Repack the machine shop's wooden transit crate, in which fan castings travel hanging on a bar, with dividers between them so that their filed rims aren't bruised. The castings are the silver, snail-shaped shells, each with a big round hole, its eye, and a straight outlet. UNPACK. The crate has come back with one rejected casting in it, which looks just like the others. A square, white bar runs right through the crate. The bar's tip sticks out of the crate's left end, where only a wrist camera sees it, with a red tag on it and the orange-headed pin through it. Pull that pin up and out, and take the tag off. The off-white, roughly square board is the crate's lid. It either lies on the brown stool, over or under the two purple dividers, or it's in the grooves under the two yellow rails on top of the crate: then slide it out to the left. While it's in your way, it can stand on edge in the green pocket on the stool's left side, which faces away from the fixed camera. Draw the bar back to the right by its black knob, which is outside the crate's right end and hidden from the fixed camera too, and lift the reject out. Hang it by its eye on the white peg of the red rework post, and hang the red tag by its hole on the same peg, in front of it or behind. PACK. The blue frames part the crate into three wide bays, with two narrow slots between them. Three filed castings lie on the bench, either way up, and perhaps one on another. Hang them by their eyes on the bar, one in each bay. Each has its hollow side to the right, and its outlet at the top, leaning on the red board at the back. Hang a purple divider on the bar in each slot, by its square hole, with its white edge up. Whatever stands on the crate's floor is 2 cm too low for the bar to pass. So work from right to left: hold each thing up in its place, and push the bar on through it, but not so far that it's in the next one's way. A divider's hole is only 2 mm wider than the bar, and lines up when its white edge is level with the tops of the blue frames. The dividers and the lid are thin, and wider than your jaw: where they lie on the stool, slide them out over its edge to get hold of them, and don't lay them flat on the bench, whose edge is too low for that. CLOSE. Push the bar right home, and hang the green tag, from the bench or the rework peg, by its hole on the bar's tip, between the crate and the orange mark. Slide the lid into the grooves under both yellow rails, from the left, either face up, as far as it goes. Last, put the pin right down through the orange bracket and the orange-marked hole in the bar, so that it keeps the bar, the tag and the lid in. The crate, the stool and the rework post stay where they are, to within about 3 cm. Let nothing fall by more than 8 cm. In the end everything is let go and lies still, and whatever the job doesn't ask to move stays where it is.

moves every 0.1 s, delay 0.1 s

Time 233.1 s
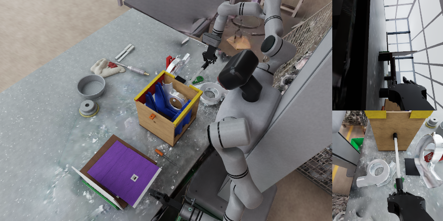C556 R564742493485597479420500560006e623650489 L488751313411504545498400506030e572706306

L497505504503495500500
L497504503503495500500
L497505503503495500500
L497505500502496500500
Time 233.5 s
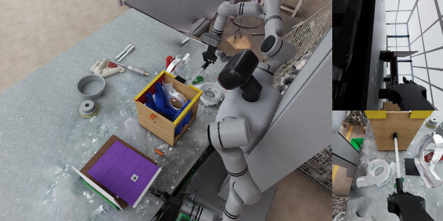C556 R564742493485597479420500560006e623650489 L488752316409502541498400501030e572707309

L497503500e498500498
L497500498e499499496
L498501495
L498501496
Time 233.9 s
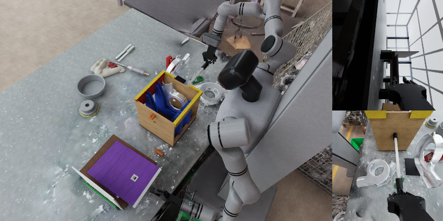C556 R564742493485597479420500560006e623650489 L487753316408502540498400500030e572707309

L498501497
L498500498
L498500498
L498501498
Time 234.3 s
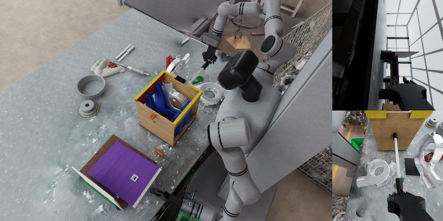C556 R564742493485597479420500560006e623650489 L487753316408501540498400500030e572707309

L498501498
L498501498
L498501498
L498501498
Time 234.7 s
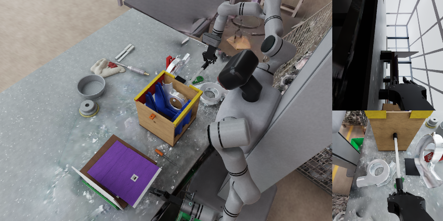C556 R564742493485597479420500560006e623650489 L487753316408501540499400500030e572707309

L498501498
L498502498
L493502502500499501500
L489501506
L487500508
